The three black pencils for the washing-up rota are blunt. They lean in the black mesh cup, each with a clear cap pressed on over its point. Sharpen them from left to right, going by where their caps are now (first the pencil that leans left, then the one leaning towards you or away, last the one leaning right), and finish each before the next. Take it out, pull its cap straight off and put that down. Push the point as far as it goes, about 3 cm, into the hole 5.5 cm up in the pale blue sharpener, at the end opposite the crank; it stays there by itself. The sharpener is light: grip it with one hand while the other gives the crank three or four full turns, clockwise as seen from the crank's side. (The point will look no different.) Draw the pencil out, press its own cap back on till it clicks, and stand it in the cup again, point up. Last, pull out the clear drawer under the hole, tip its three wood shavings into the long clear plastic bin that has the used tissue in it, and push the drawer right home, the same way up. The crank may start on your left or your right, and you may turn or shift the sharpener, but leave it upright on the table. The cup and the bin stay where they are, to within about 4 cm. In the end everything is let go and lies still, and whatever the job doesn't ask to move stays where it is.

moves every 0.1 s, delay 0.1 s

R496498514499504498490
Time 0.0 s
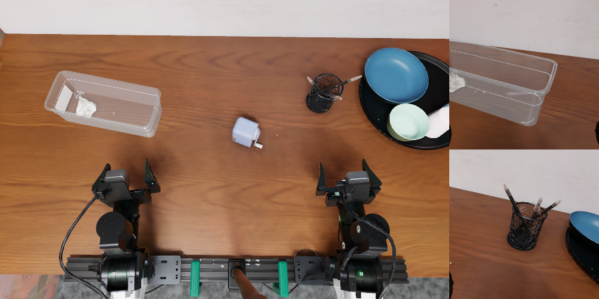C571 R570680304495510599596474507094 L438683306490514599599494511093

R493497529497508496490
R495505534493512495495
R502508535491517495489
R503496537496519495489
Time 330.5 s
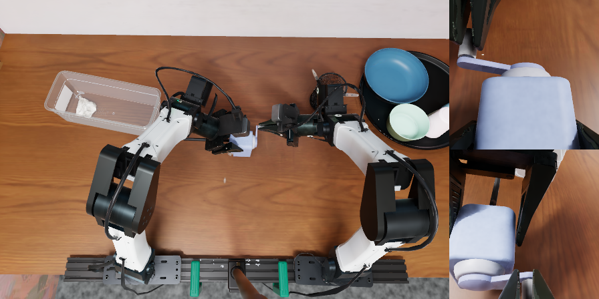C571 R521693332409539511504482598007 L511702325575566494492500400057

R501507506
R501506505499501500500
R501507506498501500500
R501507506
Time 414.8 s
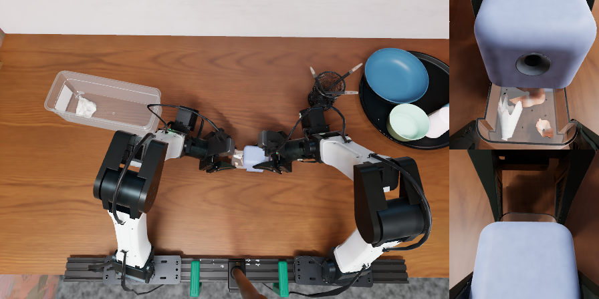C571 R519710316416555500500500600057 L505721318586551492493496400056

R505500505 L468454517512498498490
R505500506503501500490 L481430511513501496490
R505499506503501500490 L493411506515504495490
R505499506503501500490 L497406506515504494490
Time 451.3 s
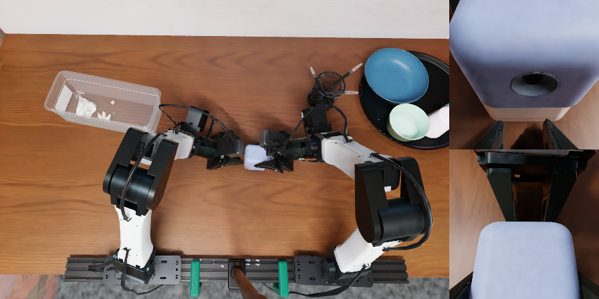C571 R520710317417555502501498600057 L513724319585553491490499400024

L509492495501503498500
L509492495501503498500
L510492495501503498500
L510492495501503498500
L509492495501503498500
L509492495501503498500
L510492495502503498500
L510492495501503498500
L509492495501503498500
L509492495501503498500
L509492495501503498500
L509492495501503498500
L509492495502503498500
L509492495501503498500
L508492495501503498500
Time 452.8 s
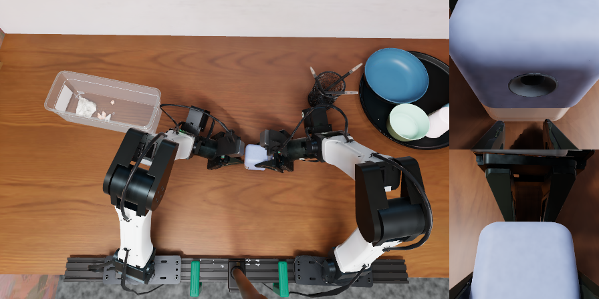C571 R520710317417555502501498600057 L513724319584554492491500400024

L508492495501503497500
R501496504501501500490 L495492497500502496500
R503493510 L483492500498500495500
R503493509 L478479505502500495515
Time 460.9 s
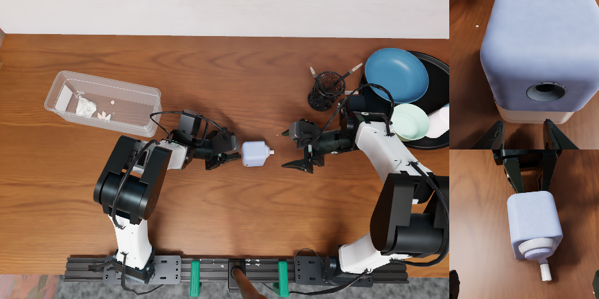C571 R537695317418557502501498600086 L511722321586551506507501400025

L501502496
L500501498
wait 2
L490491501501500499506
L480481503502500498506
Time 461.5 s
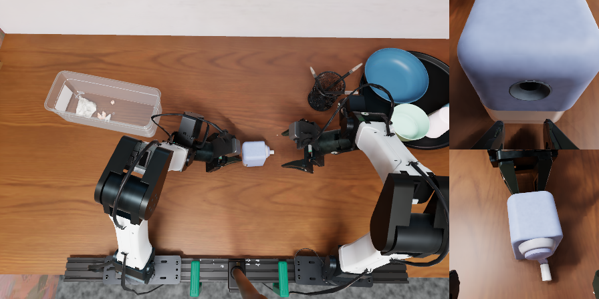C571 R537695317418557502501498600086 L511722320586552505506500400027

L475468507505500497520
L474454514510500496517
L477449512511501496531
L478449510510502496524
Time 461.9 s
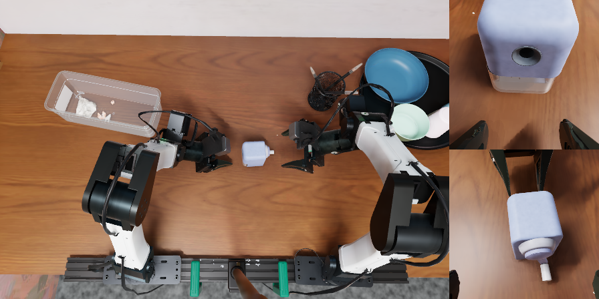C571 R537695317418557502501498600086 L502717319585553505507497400059

L486456512511502495511
L494463515513502495500
L499478509508501496500
L499488504504501498500
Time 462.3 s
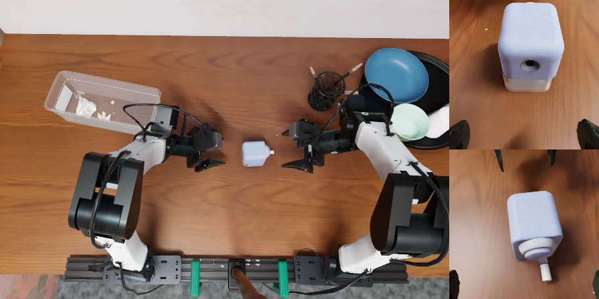C571 R537695317418557502501498600086 L499710320586551506506502400069

L499493502502500498500
L499496501501500499500
L499498500
L499501498499500499500
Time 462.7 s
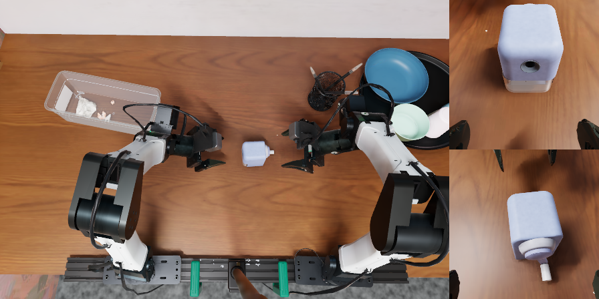C571 R537695317418557502501498600086 L499710320586551506505503400069

L500504497498500500500
L500506496
L499506497
L499504498
hold
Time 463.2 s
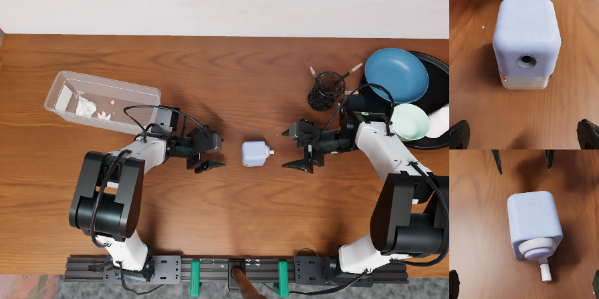C571 R537695317418557502501498600086 L498712319586551505505502400069

hold
hold
hold
hold
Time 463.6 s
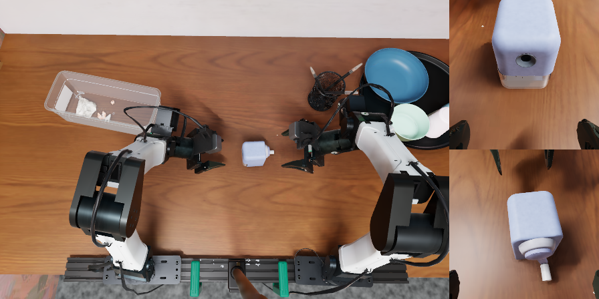C571 R537695317418557502501498600086 L498712319586551505505502400069

hold
hold
hold
hold
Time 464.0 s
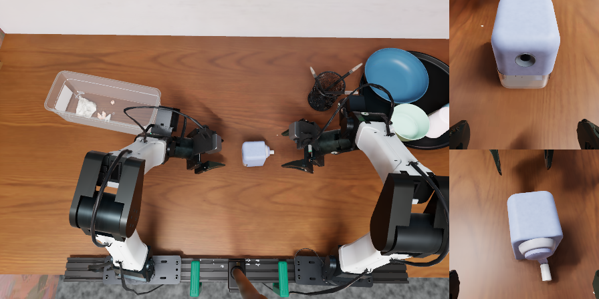C571 R537695317418557502501498600086 L498712319586551505505502400069

hold
hold
hold
hold
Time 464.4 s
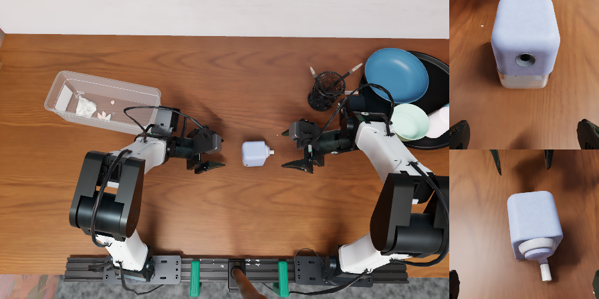C571 R537695317418557502501498600086 L498712319586551505505502400069

done
